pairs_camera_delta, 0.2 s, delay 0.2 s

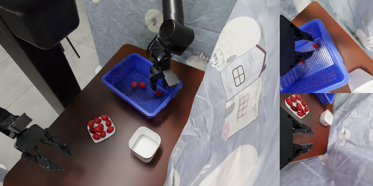R -254 233 592, 68 66 31, -38 68 -62, 40. L 98 -31 899, 6 51 86, -93 34 -15, 41. Camera 803, 0 -57 -82

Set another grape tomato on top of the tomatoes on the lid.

R: position x=+0 y=+0 z=+0 grip=-1 | L: position x=+1 y=+2 z=+5 rotation rx=+0.3 ry=+0.1 rz=+0.2 grip=+1
